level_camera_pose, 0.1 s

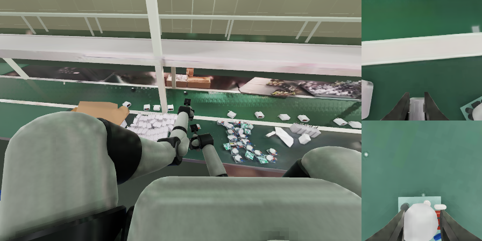R 88 645 419, -11 86 50, 97 -1 23, 31. L 46 588 618, 14 75 65, 98 0 -20, 13. Base. Camera 669, 0 72 70, 100 0 0
R522661355489586550597499523031 L512647405514575565598500480013 B500500500

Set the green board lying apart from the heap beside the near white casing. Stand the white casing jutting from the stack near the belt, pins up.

R522661355489586550597499523000 L511647405514574565598500480000
